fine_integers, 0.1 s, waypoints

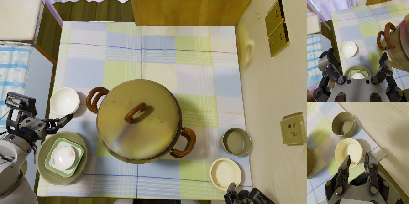R 195 -286 78, 69 -31 -66, -58 -77 -25, 41. L 455 338 228, 79 -23 -57, -27 -96 1, 121. Camera 303 -4 853, 27 3 -96, 0 -100 -3
19493,-28625,7839,26278,-10473,12849,4128,45547,33762,22847,26470,-3516,13787,12060

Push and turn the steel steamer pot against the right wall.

19184,-27002,9592,26671,-11008,15133,4110,45463,33732,22734,26494,-3591,13740,12060
